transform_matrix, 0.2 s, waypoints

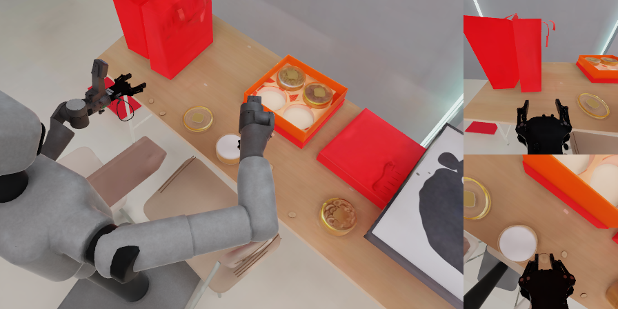R 534 -271 66, 19 7 -98, 36 -93 0, 29. L 569 231 134, 96 -16 -25, -16 -99 1, 70. Camera -52 -515 1096, 45 25 -86, 47 -88 0
right matrix: 0.914 0.358 0.188 0.534 0.351 -0.934 0.072 -0.271 0.202 0.000 -0.979 0.066; gripper: 0.029
left matrix: 0.246 -0.158 0.956 0.569 -0.029 -0.987 -0.156 0.231 0.969 0.010 -0.248 0.134; gripper: 0.070

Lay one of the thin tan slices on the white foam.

right matrix: 0.916 0.351 0.196 0.539 0.343 -0.936 0.075 -0.215 0.210 -0.002 -0.978 0.071; gripper: 0.023
